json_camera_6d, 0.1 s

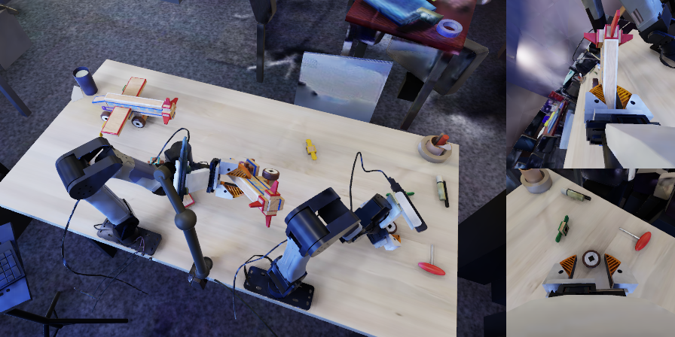R 431 185 1086, 71 13 69, 33 80 -50, 77. L -21 39 990, 98 19 -5, -17 93 33, 31. Camera 1037, 0 -53 -85
{"right": {"position": [0.431, 0.185, 1.086], "rotation": [0.616, -0.584, -0.528, 0.334, 0.801, -0.496], "gripper": 0.077}, "left": {"position": [-0.021, 0.039, 0.990], "rotation": [-0.105, 0.312, -0.944, -0.166, 0.931, 0.326], "gripper": 0.031}}

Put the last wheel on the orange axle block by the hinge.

{"right": {"position": [0.431, 0.186, 1.086], "rotation": [0.617, -0.584, -0.528, 0.334, 0.801, -0.496], "gripper": 0.073}, "left": {"position": [-0.021, 0.039, 0.990], "rotation": [-0.105, 0.311, -0.945, -0.165, 0.931, 0.325], "gripper": 0.000}}
